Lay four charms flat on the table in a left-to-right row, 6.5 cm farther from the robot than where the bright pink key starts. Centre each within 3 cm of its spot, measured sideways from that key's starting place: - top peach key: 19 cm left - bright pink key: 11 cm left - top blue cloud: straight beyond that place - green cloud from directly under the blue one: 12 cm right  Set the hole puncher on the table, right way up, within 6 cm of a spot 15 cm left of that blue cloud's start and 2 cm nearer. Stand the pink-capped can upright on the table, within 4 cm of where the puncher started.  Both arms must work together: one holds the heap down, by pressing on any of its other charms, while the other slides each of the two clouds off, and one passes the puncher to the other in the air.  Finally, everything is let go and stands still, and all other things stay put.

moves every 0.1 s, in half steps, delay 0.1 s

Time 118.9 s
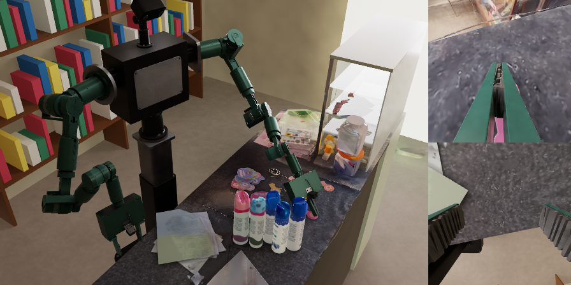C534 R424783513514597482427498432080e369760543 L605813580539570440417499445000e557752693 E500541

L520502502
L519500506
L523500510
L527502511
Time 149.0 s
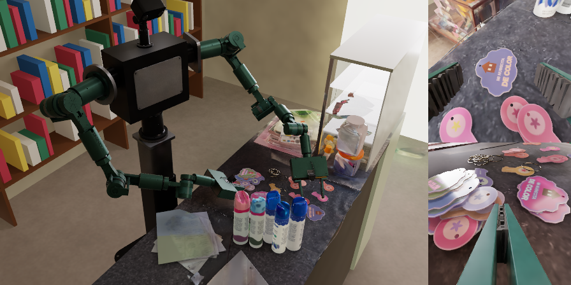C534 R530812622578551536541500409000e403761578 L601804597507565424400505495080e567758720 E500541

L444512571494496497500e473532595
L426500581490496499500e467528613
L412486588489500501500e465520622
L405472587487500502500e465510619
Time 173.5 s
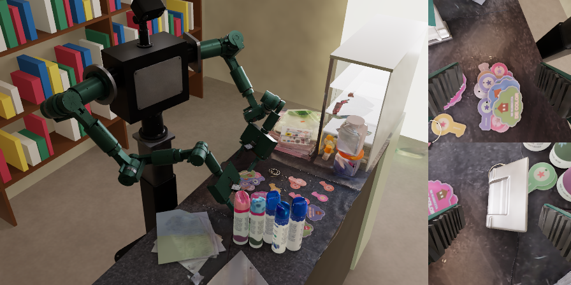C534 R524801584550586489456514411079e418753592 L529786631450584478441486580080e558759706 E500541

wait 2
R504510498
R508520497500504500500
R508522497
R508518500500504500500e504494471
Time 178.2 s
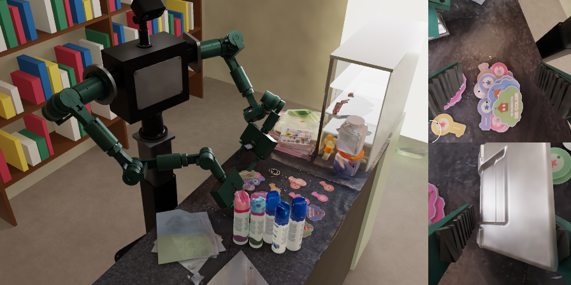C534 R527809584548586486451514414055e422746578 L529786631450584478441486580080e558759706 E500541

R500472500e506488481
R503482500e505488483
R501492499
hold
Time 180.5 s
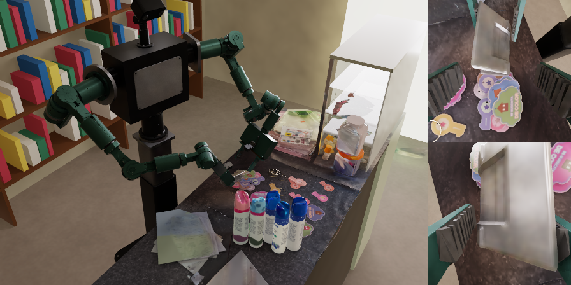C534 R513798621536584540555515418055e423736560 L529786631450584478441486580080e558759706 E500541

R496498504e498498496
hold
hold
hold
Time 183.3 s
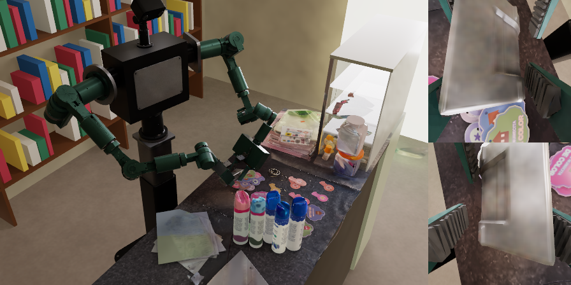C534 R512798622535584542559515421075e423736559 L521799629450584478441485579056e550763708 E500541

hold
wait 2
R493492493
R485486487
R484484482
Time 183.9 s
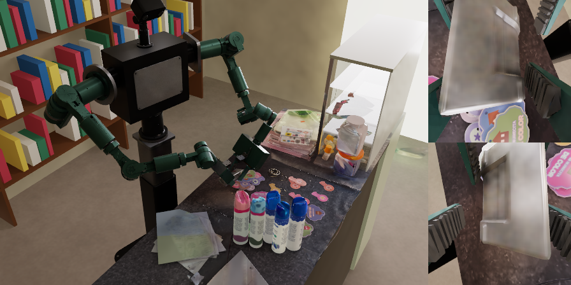C534 R511796622535584542559515421079e423736558 L521799629450584478441485579056e550763708 E500541

R484484482
R485484484
R487486488
R487486488
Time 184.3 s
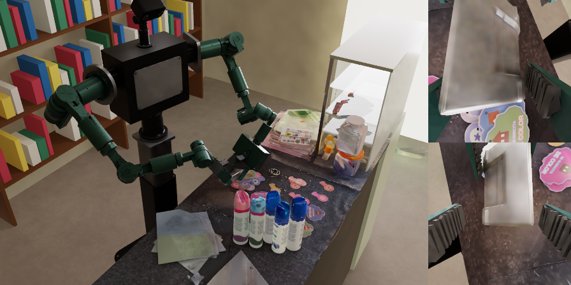C534 R508792619536584542559515421079e420735553 L521799629450584478441485579056e550763708 E500541

R484484485
R484484482
R484484482
R485482484
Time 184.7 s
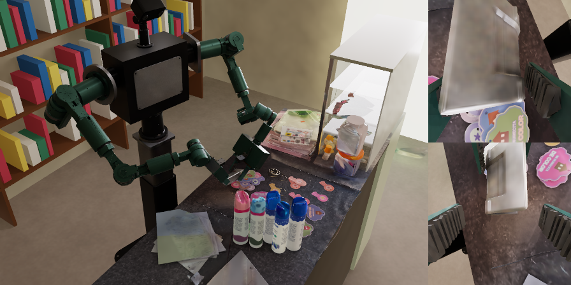C534 R505789616535584542559515421079e418734550 L521799629450584478441485579056e550763708 E500541

R487486488
R493494493
hold
hold
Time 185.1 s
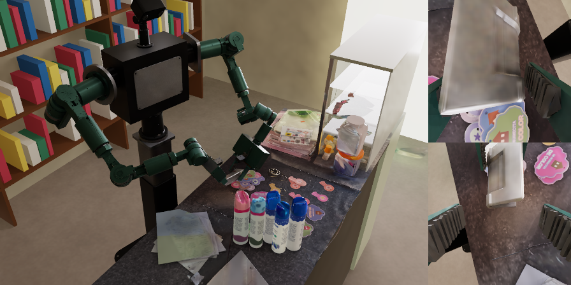C534 R503787614535584542559515421079e417733547 L521799629450584478441485579056e550764709 E500541

hold
L499500501499498501490e495504506
L498498509495496506490e484514521
L498496517492490509490e469526537
L501496528488484510490e453536555
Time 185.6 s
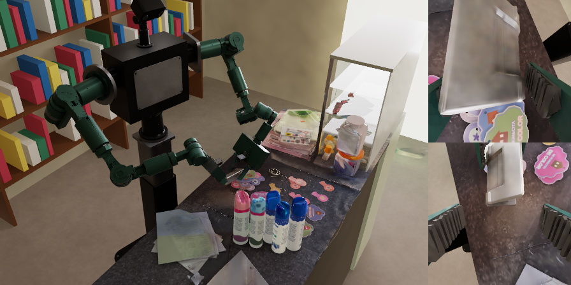C534 R503787614535584542559515421079e417733547 L521798630448582475440486578056e548766712 E500541

L512498540485478513490e437540572
L528504558486470512490e426538584
L546512577491462510490e417534595
L560522598495456506490e411524601
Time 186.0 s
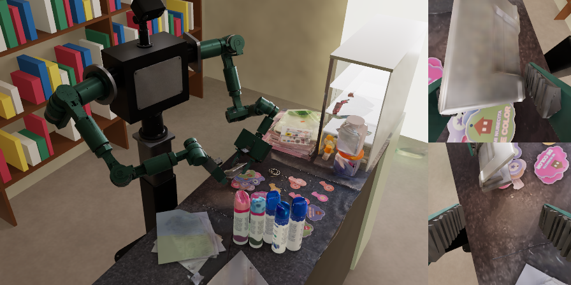C534 R503787613535584542559515421079e417733547 L525798640448574457427488567056e535773726 E500541

L569528620500454500490e409514603
L573534639506452497490e410504599
L571534651513454495490e414494592
L560530654515458492490e425486580
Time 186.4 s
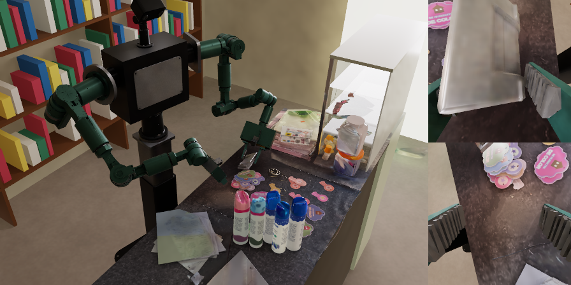C534 R503787613535584542559515421079e417733547 L540803665466574443409488540056e517775746 E500541

L548522641515466492490e435484568
L532516613514474494490e453484549
L519508568510484495490e472490528
L506502527504494498490e489496512
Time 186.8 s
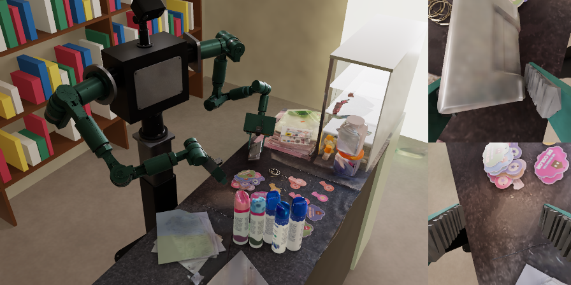C534 R503787614535584542559515421079e417733547 L549807691482581444402490517056e505773759 E500541

L500500506
hold
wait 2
L501512501
L501524501
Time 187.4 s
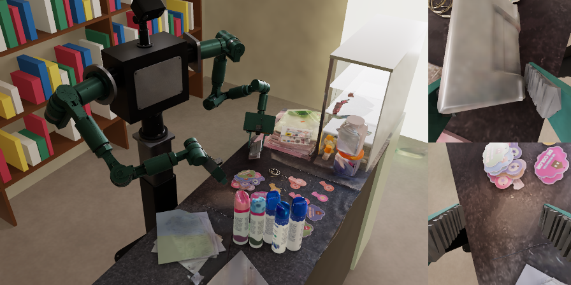C534 R503787614535584542559515421079e417733547 L550808693484582445402491516056e504772760 E500541

L501530501
L499522501e497494521
L500512500e503492527
L500510503
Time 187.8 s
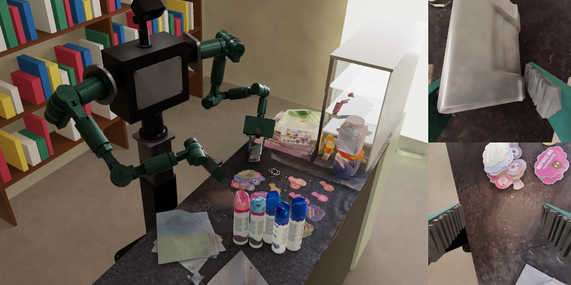C534 R503787614535584542559515421079e417733547 L550813693484582445402491516056e502771762 E500541

L500510503
L500510500
L500506500500500500525
L500502500500500500525e503496511
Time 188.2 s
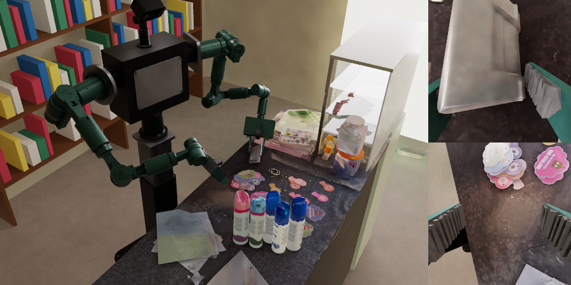C534 R503787614535584542559515421079e417733547 L550814692484582444402491516058e502771764 E500541

L500500500500500500519e503496511
L500500503500500500508
hold
hold
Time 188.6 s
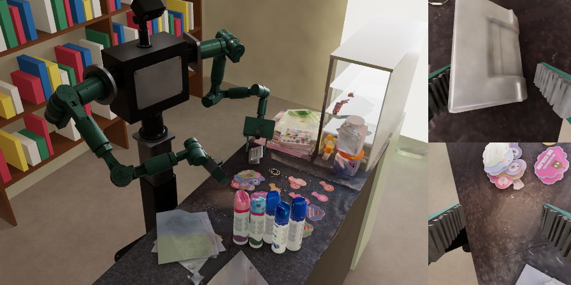C534 R503787614535584542559515421079e417733547 L550814692484581444402491516079e503770765 E500541

hold
L503494508
L507486520
L508484524
L508482521
L508482521
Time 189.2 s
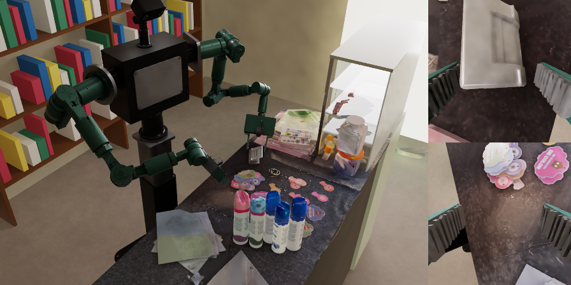C534 R503787614535584542559515421079e417733547 L551812696484581444402491516079e504770768 E500541

L508484521e516490530
L505490515e511490526
L503486514
L503478514
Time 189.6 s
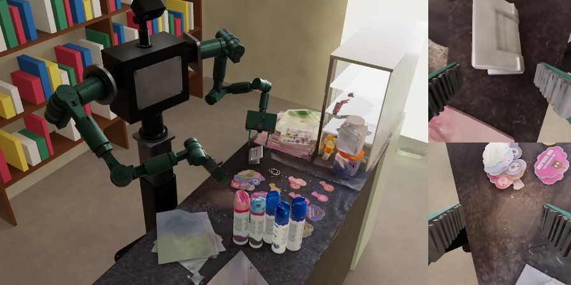C534 R503787614535584542559515421079e417733547 L553809700484582444402491516079e507768772 E500541

L506476514
L506476514
L505476515
L505476515e518488527
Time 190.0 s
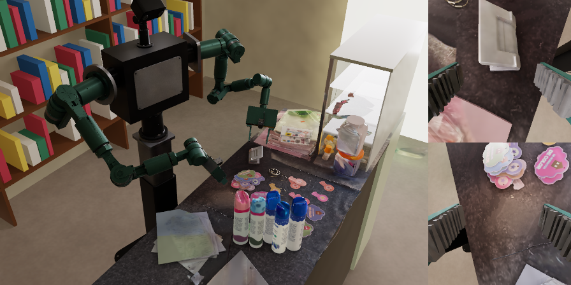C534 R503787614535584542559515421079e417733547 L554804703484581444402491515079e509768775 E500541

L503482511e515488528
L502492507
hold
hold
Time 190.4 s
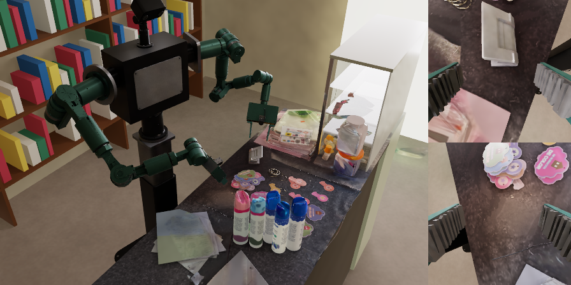C534 R503787614535584542559515421079e417733547 L554801705484582444402491515079e511766778 E500541

hold
R502496504501500499500e499506501
R502486518503496494500e496516510
R506474535507494490500e494528522
R509462543511492485500e492540533
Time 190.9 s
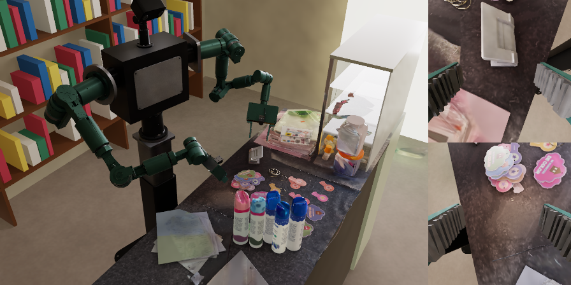C534 R504784615537582543561514422079e416736548 L554801705484582444402491516079e511766778 E500541

R512448546512492481500e488552546
R513440539512494478500e486558557
R517438523513498477500e482560565
R518440501510504477500e476562570
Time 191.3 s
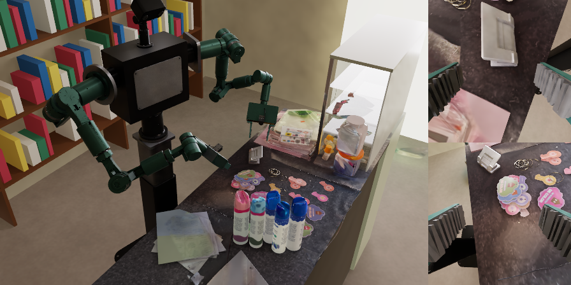C534 R507773624546572552567511426079e414746558 L554801705484582444402491516079e511766778 E500541

R514450475509510478500e471560576
R510464450508516480500e465558579
R501484425505522486500e461552578
R489504408502526491500e460546577
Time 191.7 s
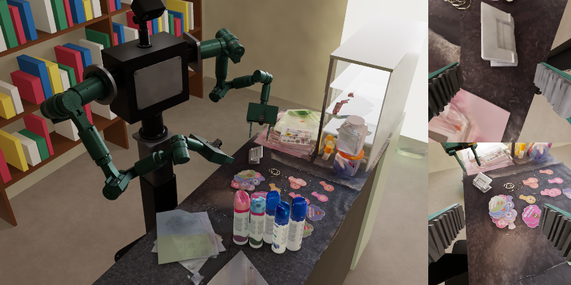C534 R510763617561560551562504421079e407758573 L554801705484582444402491516079e511766778 E500541

R476524399500530497500e458540576
R461542397499530501500e459534571
R450554403497528506500e460528564
R444556413496526510500e466520555
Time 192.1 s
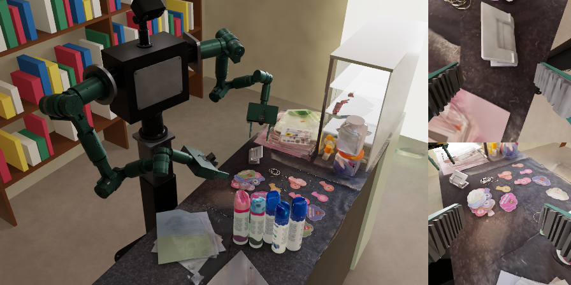C534 R504768595572559537544502410079e400766588 L554801705484581444402491516079e511766778 E500541

R444552430496522510500e472514545
R455542451498516509500e480510533
R472526474499508507500e488504519
R490510491e496502507
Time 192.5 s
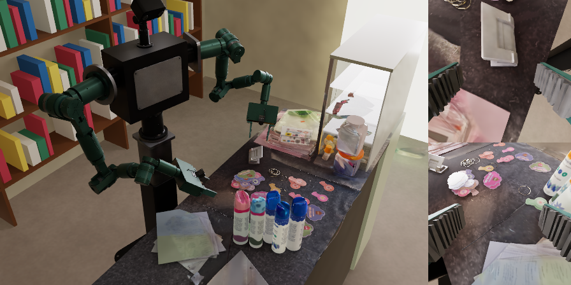C534 R494778583572565525531502405079e394769597 L554801705484581444402491516079e511766778 E500541

hold
hold
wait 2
R506500497501502496500e496502504
R522500488502504489500e495502509
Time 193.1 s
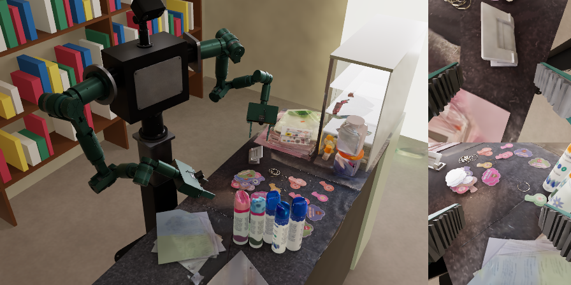C534 R493778582572565525531502405079e394769598 L554801705484581444402491516079e511766778 E500541

R541502473503508481500e495502514
R550506454504516474500e491502519
R551512435504522471500e488504525
R543522423504528474500e490502523
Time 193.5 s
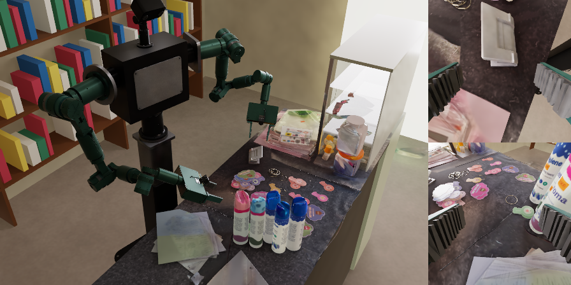C534 R502778574583552519523500403079e393769601 L554801705484581444402491516079e511766778 E500541

R530530414503532479500e490502523
R515534416502532483500e491502522
R504534430502526489500e492500517
R498524458503516494500e496500510
